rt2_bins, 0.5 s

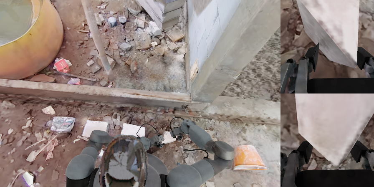R 351 -333 61, -4 12 -99, 93 37 1, 64. L 298 -229 61, 26 -57 -78, -88 -47 5, 59. Camera 44 -38 1574, 41 3 -91, 8 -100 1

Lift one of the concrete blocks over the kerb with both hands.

0 126 122 130 124 130 118 34 129 137 125 131 122 123 51
